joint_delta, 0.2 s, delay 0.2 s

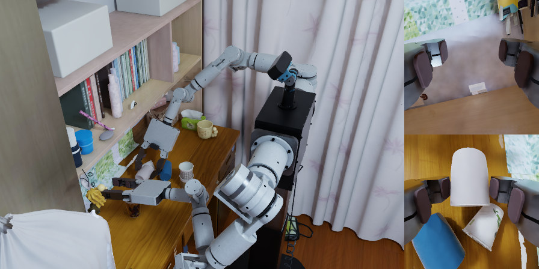R joints -3 81 128 52 -8 27 -98, 675 -23 79, 23 51 -83, 97 -7 22, 72. L joints 56 72 139 107 30 -69 -47, 697 252 201, 98 8 -15, -4 96 27, 101. Torso joints 290. Base. Camera -198 1271 1369, 32 -76 -56, -92 -39 0

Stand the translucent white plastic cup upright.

R514488499522570517629499 L500500500500500500500499 B500500500
